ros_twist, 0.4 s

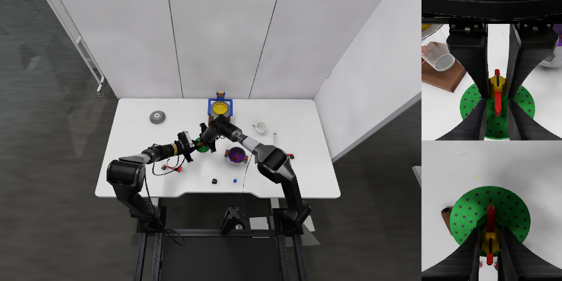R 331 83 120, 11 31 -94, -89 -39 -23, 18. L 318 116 122, 45 -73 -52, -89 -39 -23, 18. Camera -151 46 1043, 47 0 -88, 2 -100 1

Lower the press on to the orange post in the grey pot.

right_twist: {linear: {x: 0.003, y: -0.005, z: -0.002}, angular: {x: 0.00, y: 0.01, z: -0.01}}
right_gripper: {position: 0.000}
left_twist: {linear: {x: -0.020, y: 0.049, z: 0.033}, angular: {x: 0.01, y: -0.02, z: 0.04}}
left_gripper: {position: 0.019}
